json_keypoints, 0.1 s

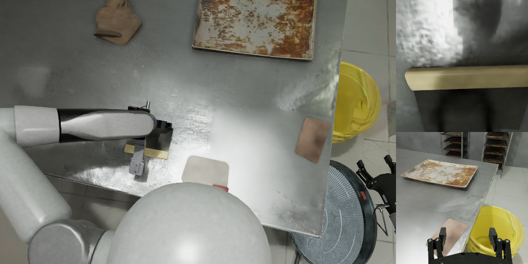R 361 -434 205, 88 38 -28, 40 -92 1, 69. L 386 210 13, 29 1 -96, -5 100 0, 69. Camera 119 -2 1009, 26 6 -96, 23 -97 0
{"right": {"points": [255.1, -479.5, 238.3, 343.4, -393.1, 204.5, 378.9, -475.1, 205.5]}, "left": {"points": [350.9, 208.7, 128.3, 383.6, 254.5, 13.3, 387.7, 165.2, 13.6]}}

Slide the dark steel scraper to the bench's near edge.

{"left": {"points": [329.0, 207.8, 128.3, 361.4, 254.0, 13.3, 365.9, 164.7, 13.5]}}
